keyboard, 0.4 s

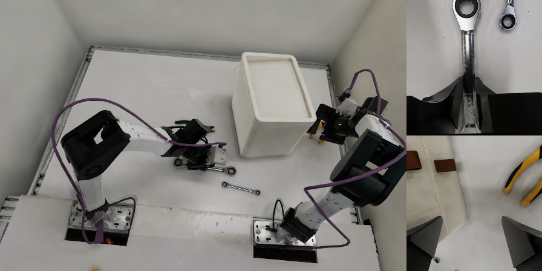R 425 796 437, -29 77 57, 90 42 -12, 90. L 31 877 331, 63 77 -10, -16 0 -99, 17. Camera 896, 2 89 46, 100 -2 0

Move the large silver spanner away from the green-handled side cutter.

R> d1 r37 w7 i3 l3 x36 L> a1 r3 z20
